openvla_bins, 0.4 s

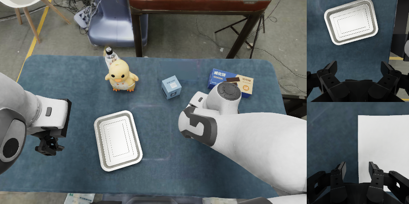R 221 97 837, 0 40 92, 61 -73 32, 45. L -281 97 573, 3 40 92, 2 92 -40, 85. Camera 866, 0 -40 -92

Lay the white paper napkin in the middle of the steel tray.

128 132 139 128 128 128 135 128 128 128 128 128 128 255
